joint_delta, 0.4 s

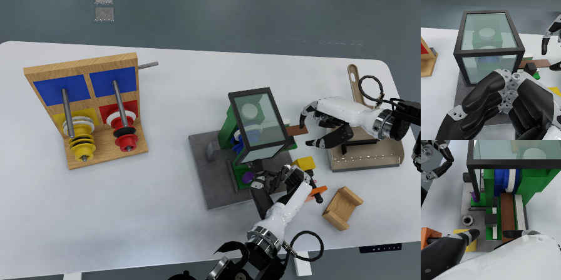R joints 44 -38 33 84 -90 22 -15, 422 -153 164, -13 62 -77, 98 19 0, 32, tips -34 98 197, -38 154 216, -44 110 161, -64 116 153, -85 122 146. L joints -21 0 -13 -94 -125 -34 2, 331 -47 169, 80 10 -59, 12 -99 0, 0, tips 41 119 192, 43 156 203, 46 120 151, 68 124 144, 89 128 137. Camera 146 195 762, 39 -19 -90, -7 -98 18

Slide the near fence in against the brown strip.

R493522492492487486493505t500500500i500499500 Lt500500500i500500500l500500500
